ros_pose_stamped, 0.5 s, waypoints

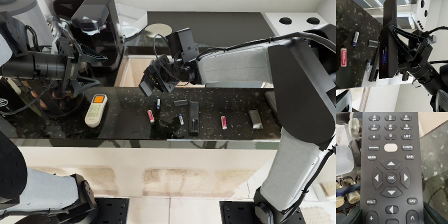R 399 85 137, 48 67 -56, -27 -50 -82, 48. L 300 211 240, 51 -70 -51, 23 -46 86, 75. Camera -84 8 550, 62 3 -78, 3 -100 -1
right_pose: {position: {x: 0.3989, y: 0.0850, z: 0.1368}, orientation: {x: -0.850, y: 0.242, z: -0.160, w: 0.440}}
right_gripper: {position: 0.0477}
left_pose: {position: {x: 0.3002, y: 0.2105, z: 0.2400}, orientation: {x: 0.835, y: 0.235, z: 0.176, w: 0.465}}
left_gripper: {position: 0.0755}

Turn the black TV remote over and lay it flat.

right_pose: {position: {x: 0.3902, y: 0.1145, z: 0.1279}, orientation: {x: -0.908, y: 0.170, z: -0.230, w: 0.307}}
right_gripper: {position: 0.0044}
left_pose: {position: {x: 0.2752, y: 0.2821, z: 0.2515}, orientation: {x: 0.900, y: 0.165, z: 0.253, w: 0.313}}
left_gripper: {position: 0.0753}
